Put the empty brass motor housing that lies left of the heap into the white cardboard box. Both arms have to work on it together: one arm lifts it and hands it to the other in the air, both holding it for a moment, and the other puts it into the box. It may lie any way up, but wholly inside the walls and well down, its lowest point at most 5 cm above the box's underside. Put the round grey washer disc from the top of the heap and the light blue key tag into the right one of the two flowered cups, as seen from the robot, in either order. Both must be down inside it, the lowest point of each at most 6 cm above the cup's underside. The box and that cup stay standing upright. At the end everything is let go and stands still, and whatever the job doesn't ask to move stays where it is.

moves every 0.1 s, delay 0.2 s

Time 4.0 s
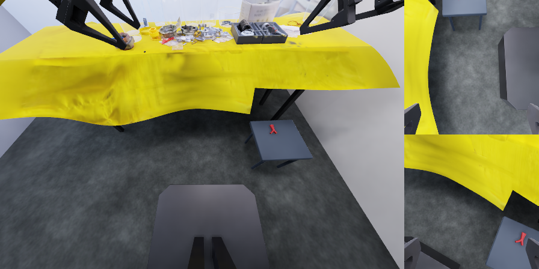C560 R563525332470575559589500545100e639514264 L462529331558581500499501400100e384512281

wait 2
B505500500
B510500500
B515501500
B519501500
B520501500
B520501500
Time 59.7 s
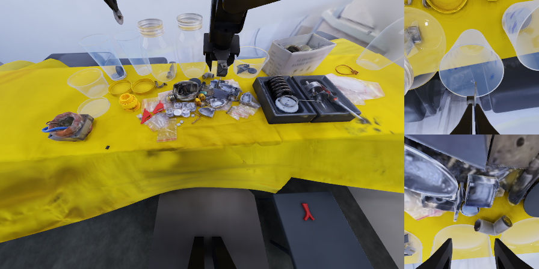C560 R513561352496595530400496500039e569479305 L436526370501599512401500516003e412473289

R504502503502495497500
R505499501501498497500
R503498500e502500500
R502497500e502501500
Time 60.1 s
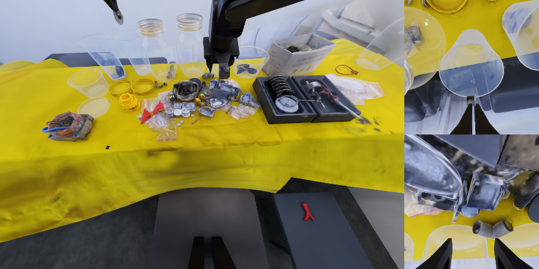C560 R513563353495595532400497492039e569479305 L436526370501599512401500516003e412473289

R500500498
R499500497
hold
hold
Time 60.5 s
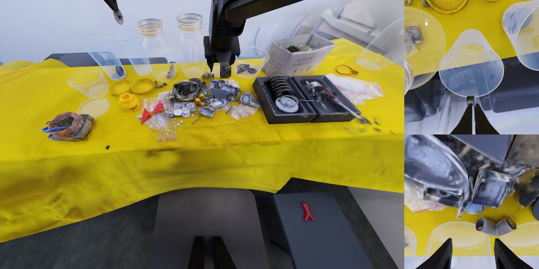C560 R513562354497594534400500492039e569479305 L436526370501599512401500516003e412473289

hold
hold
R501510501495499500500 L500513500493500501498
R501521503490498499500 L501527499486500502498
R505525507494501498500 L502537503490499501498
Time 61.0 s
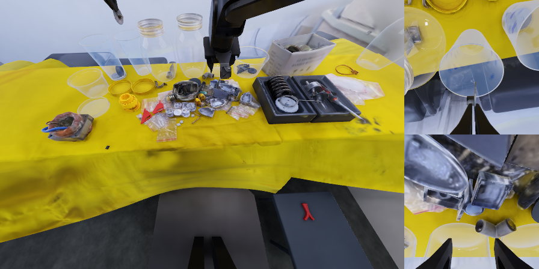C560 R513562353496595532401499490039e569480305 L436526370501599511401499516003e413474290

R505528506499502499500e500524511 L498548502495498501498
R501521500e504521509 L496534499497499500498
R499516497 L497526497
R500507501 L498527497
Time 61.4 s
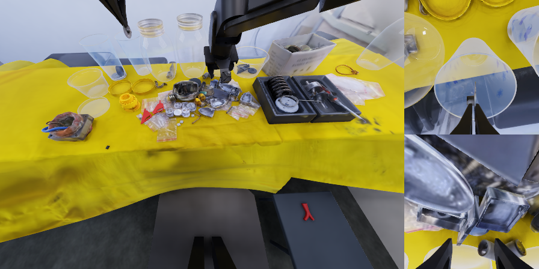C560 R514570354497597526401500488039e568483307 L437536371500600502401499516003e416478294

R501509500 L497531495
R501510499 L495528494497499500498
R502510499 L493522495
R503510500e505513504 L493518495
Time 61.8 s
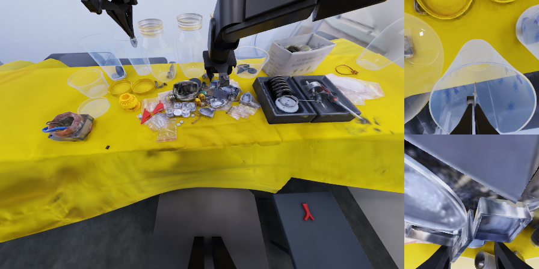C560 R513572354497597526401500489039e568486308 L439544372500600503401500517003e416481296

R503510500e505514504 L492518495
R503510498 L492519495
R502509498 L493518495
R502509498 L493518495
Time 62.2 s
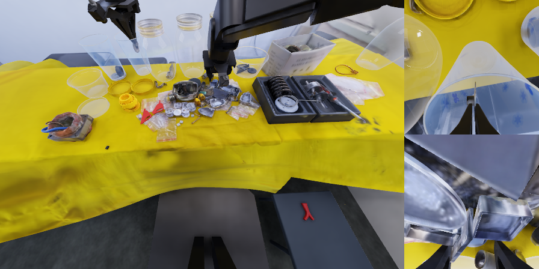C560 R513572354496596526401499489039e569488308 L439547372500600503401500517003e416483297

R501508498 L493516495
R501508498 L492514495
R502508499 L492511495
R501508498 L492510495498499501514
